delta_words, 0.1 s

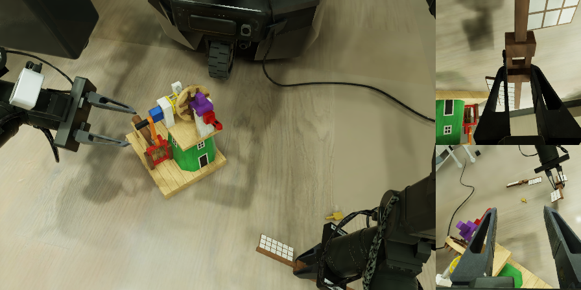R -139 361 288, 98 8 -21, -22 40 -89, 44. L 145 565 138, -48 87 6, -32 -12 -94, 19. Camera 642, 0 82 58, 100 0 0

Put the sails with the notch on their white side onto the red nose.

R right 0 open 1 L left 5 up 11 away 13 tipnear 2 cw 7 tipleft 6 close 19
